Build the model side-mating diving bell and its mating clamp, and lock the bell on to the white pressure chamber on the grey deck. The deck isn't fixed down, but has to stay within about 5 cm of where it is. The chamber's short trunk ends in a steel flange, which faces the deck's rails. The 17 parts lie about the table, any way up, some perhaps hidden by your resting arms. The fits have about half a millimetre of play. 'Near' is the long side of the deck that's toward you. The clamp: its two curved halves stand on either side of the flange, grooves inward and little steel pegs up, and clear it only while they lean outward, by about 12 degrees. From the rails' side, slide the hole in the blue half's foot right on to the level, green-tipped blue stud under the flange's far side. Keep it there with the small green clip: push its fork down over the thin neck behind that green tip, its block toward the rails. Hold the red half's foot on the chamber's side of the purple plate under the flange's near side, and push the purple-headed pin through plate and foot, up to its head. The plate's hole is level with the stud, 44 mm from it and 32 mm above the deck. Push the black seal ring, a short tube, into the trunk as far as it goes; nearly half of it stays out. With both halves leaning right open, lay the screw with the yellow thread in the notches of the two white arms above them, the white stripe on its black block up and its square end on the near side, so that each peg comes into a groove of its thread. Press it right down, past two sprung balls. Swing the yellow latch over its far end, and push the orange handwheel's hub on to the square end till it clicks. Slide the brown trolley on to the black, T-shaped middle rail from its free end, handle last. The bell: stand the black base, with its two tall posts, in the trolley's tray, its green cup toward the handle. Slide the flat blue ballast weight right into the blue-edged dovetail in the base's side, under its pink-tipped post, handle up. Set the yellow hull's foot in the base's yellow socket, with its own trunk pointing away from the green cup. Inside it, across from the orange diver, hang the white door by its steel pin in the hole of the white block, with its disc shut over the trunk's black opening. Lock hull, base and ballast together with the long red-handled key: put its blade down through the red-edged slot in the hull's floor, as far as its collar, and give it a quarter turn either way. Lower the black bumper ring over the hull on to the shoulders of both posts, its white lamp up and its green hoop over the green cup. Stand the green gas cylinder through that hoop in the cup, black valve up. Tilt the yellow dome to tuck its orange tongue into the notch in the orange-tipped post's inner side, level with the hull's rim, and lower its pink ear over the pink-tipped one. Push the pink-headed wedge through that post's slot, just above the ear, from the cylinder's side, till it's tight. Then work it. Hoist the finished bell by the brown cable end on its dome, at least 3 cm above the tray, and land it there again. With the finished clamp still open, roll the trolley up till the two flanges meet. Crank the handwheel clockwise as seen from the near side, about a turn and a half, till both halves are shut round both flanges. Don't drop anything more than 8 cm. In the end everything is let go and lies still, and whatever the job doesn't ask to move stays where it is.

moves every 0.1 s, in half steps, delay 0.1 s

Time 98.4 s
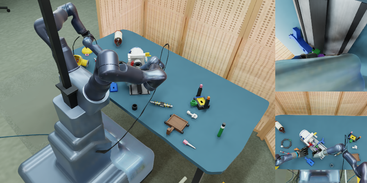C544 R501739530541568561418557492015e521665441 L488729549599489502511599502019e405634557

hold
Re506492501
Re506492501
hold
hold
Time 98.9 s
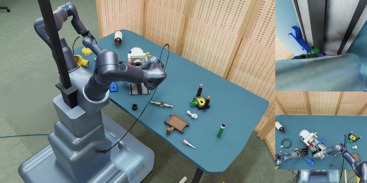C544 R500739531541568561418557492015e521665442 L488729549599489502511599502019e405634557

hold
hold
hold
hold
hold
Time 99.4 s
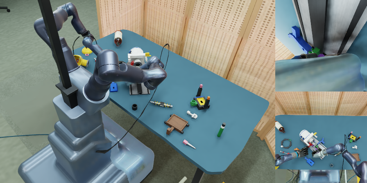C544 R500738531541568561418557492015e521665442 L488729549599489502511599502019e405634557

R501500504500500498490
R501498506
R501498506
R501500506
R499500506
